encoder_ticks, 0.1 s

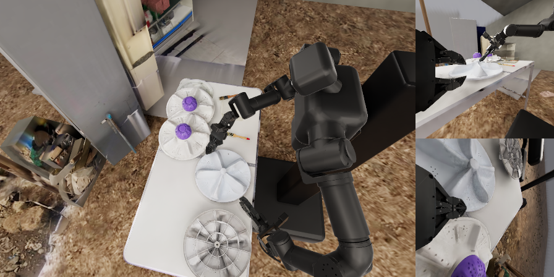R joints -6 -21 36 -109 1 48 29, 405 25 42, 36 61 -71, 87 -50 1, 0. L joints 47 62 -18 -94 -69 -8 50, 173 263 54, 66 -70 -26, -17 19 -97, 36. Camera 287 567 1127, 11 -50 -86, -98 -21 0
1977,1805,2462,808,2063,2590,2375,0,2583,2757,1845,977,1258,1954,2614,36

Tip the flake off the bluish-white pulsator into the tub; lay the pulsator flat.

1987,1806,2465,841,2064,2553,2369,0,2583,2757,1845,977,1258,1954,2614,35
